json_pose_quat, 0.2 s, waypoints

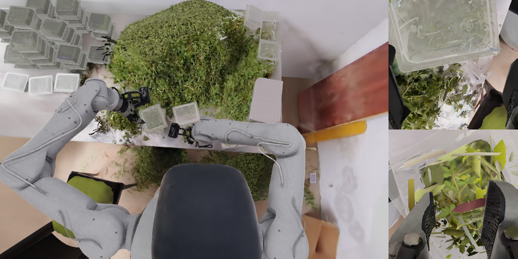R 358 57 53, 6 34 -94, 99 -16 0, 37. L 415 273 203, -2 -44 -90, -94 -30 17, 74. Camera 181 9 1135, 19 2 -98, 7 -100 -1
{"right": {"position": [0.358, 0.057, 0.053], "rotation": [0.112, -0.750, -0.638, -0.132], "gripper": 0.037}, "left": {"position": [0.415, 0.273, 0.203], "rotation": [0.194, 0.797, -0.559, 0.121], "gripper": 0.074}}

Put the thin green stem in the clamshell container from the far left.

{"right": {"position": [0.357, 0.044, 0.088], "gripper": 0.038}, "left": {"rotation": [0.193, 0.796, -0.560, 0.122], "gripper": 0.075}}
